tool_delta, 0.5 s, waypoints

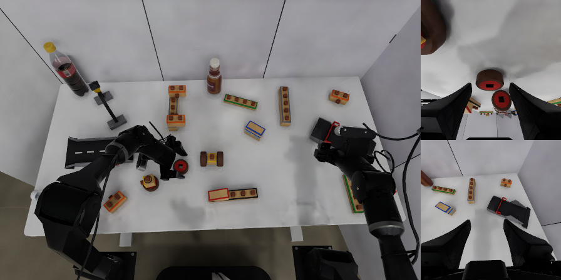R 350 675 304, 7 69 72, 99 0 -10, 67. L -98 825 300, 49 87 -4, 9 0 100, 73. Camera 852, 0 90 43, 100 0 0

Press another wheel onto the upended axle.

R502500499500501500501 L502496506502500500501
